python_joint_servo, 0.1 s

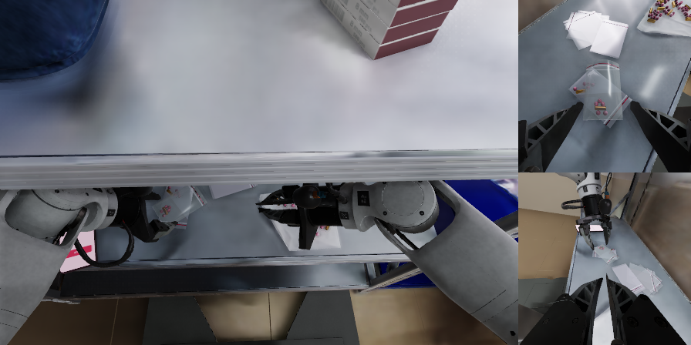R joints -92 -52 60 -98 -1 1 47, 331 -20 118, 21 81 -54, 97 -14 17, 12. L joints 97 -61 -81 -91 19 31 -56, 363 191 29, 28 -41 -87, -81 -58 1, 81. Camera 116 7 668, 47 -4 -88, -3 -100 3
right.servo_j([-1.602, -0.901, 1.055, -1.719, -0.013, 0.021, 0.817])
right.gripper.move(0.012)
left.servo_j([1.696, -1.072, -1.419, -1.595, 0.327, 0.534, -0.972])
left.gripper.move(0.081)

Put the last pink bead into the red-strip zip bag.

right.gripper.move(0.013)
left.servo_j([1.724, -1.040, -1.450, -1.660, 0.314, 0.564, -0.998])
left.gripper.move(0.082)
